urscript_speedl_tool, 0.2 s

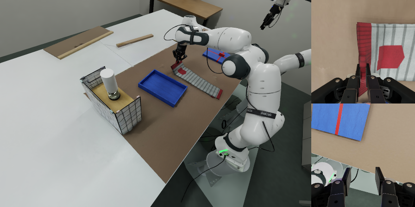R 998 389 1189, 0 100 0, 37 0 93, 40. L 265 640 927, 1 100 -1, 78 -2 -62, 12. Camera 717, 9 81 58, 99 -11 0

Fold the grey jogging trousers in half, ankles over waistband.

speedl(in_tool([0.000, 0.000, 0.000, 0.00, 0.00, 0.00]), a=5) # right
rq_move(138) # right
speedl(in_tool([-0.001, -0.025, 0.034, 0.00, 0.00, 0.00]), a=5) # left
rq_move(255) # left
